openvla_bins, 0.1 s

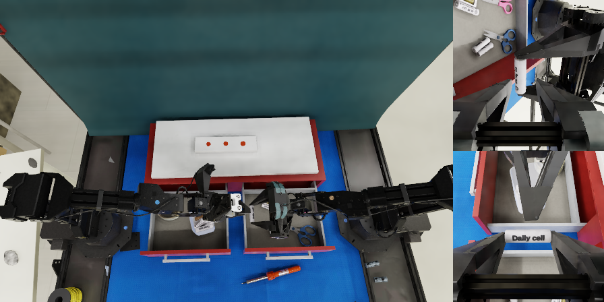R 79 185 802, -80 25 54, -1 -91 40, 48. L 51 174 791, 85 17 49, 52 -38 -76, 26. Camera 1012, 0 -41 -91

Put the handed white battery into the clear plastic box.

128 128 128 128 128 128 171 128 127 128 128 128 128 99
